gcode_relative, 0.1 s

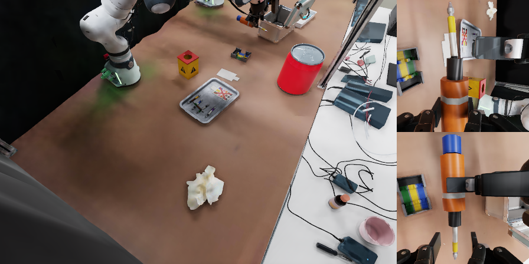R 527 43 229, 9 45 -89, 17 87 46, 46. L 453 75 198, -16 -88 -46, -8 -45 89, 37. Camera 841 -1129 868, -29 48 -83, 86 52 0

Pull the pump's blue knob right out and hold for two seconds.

T1 G91 G1 X-19.3 Y-2.5 Z10.5 A0.0 B0.0 C0.0 S45.7
T2 G91 G1 X0.0 Y0.0 Z0.0 A0.0 B0.0 C0.0 S0.1
